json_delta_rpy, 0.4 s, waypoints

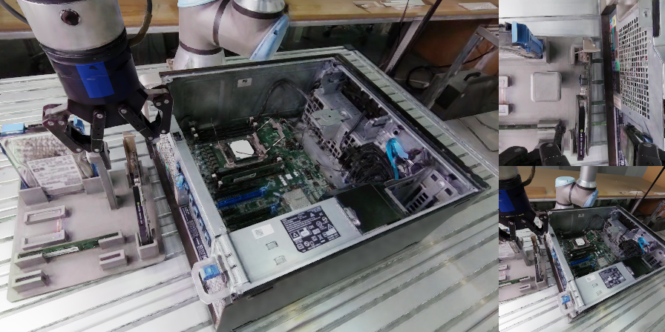R 416 -250 170, 0 10 -99, 5 99 10, 54. Camera 723 -266 494, -55 38 -74, 42 89 16

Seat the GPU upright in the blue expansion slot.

{"arm": {"position": {"x": 0.6, "y": -3.5, "z": -19.7}, "rotation": {"roll": 0.1, "pitch": -0.2, "yaw": -0.1}, "grip": 0.59}}
